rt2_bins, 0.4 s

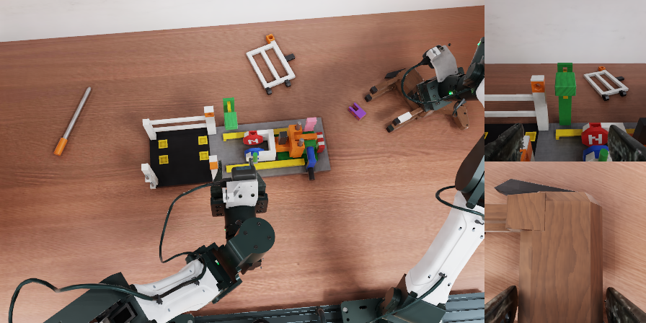R 504 -430 46, 46 20 -87, 40 -92 0, 57. L 295 45 183, 99 1 -14, 1 -100 -1, 52. Camera 49 61 910, 33 -4 -94, -8 -100 1

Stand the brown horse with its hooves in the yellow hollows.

0 128 128 128 128 128 128 160 128 128 128 128 128 128 120
